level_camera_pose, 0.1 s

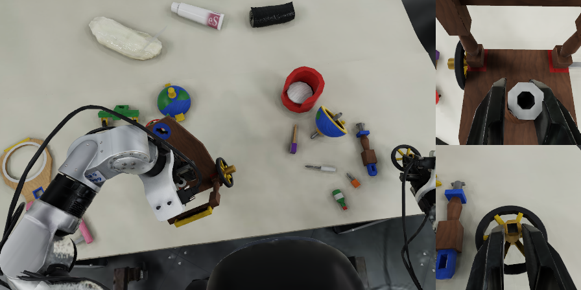R 408 635 223, 3 48 87, 100 -1 -3, 14. L -59 572 159, 43 90 -2, -87 41 -27, 20. Camera 686, 0 93 37, 100 0 0
R602659306503548587600499497014 L485643290543590498413541473020

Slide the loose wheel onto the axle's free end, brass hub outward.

R597651309494543590599495509000 L487640290546589500418543461000
